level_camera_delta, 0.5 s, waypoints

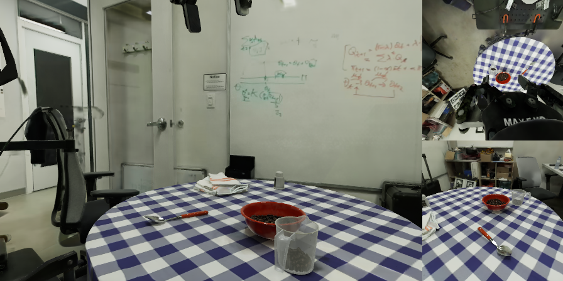R 8 -130 354, 16 98 13, -75 3 66, 80. Camera 294, 0 8 100, 100 0 0

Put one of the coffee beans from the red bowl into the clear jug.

R582616633495522510476
